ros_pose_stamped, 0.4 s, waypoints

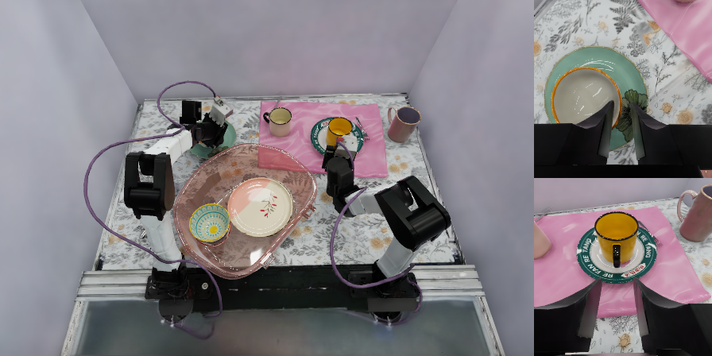R 410 -207 103, 97 -21 -15, -22 -98 1, 42. L 507 210 76, 60 -43 -67, -66 -75 -11, 24. Camera -183 16 952, 51 2 -86, 0 -100 -3
right_pose: {position: {x: 0.4097, y: -0.2067, z: 0.1028}, orientation: {x: 0.753, y: -0.080, z: 0.649, w: 0.073}}
right_gripper: {position: 0.0419}
left_pose: {position: {x: 0.5070, y: 0.2099, z: 0.0764}, orientation: {x: 0.848, y: -0.343, z: 0.392, w: 0.093}}
left_gripper: {position: 0.0241}

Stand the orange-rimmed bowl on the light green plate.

right_pose: {position: {x: 0.4097, y: -0.2067, z: 0.1025}, orientation: {x: 0.753, y: -0.081, z: 0.649, w: 0.073}}
right_gripper: {position: 0.0424}
left_pose: {position: {x: 0.4869, y: 0.2080, z: 0.1453}, orientation: {x: 0.849, y: -0.345, z: 0.390, w: 0.095}}
left_gripper: {position: 0.0240}
